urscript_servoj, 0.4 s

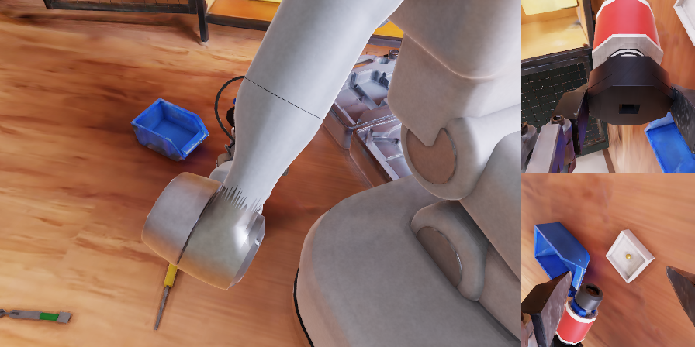R joints -8 50 -64 86 145 -8 18, 497 -2 196, 32 61 -72, -31 -66 -69, 73. L joints 85 -51 0 -87 66 13 -24, 407 216 167, 92 -28 -27, -21 21 -95, 52. Camera -350 484 867, 60 -26 -75, -40 -92 0
servoj([-0.1370, 0.8706, -1.1241, 1.5036, 2.5339, -0.1326, 0.3072]) # right
rq_move(70) # right
servoj([1.4758, -0.8888, -0.0069, -1.5193, 1.1489, 0.2216, -0.4164]) # left
rq_move(123) # left

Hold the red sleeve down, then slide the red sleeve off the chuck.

servoj([-0.2050, 0.9615, -1.0394, 1.4034, 2.5684, -0.2470, 0.2263]) # right
servoj([1.3798, -1.0218, -0.0127, -1.3392, 1.0978, 0.1226, -0.6292]) # left
rq_move(227) # left
